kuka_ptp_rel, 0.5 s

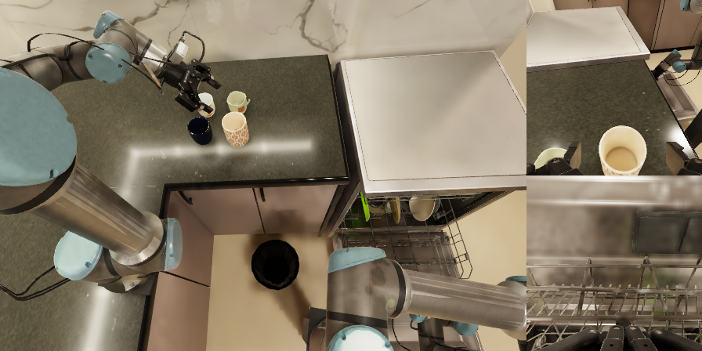R joints 1 11 90 -184 -54 -102, 364 -662 340, 56 20 -80, -35 94 0, 1. L joints -73 -93 -117 -76 48 -67, 502 205 1045, 11 -69 -72, -99 -16 0, 88. Camera 33 -155 1662, 40 21 -89, 33 -94 -7

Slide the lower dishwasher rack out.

R: PTP_REL {A1 -3.73, A2 -0.49, A3 0.77, A4 2.31, A5 -0.61, A6 -4.50}
R: GRIP(0.4)
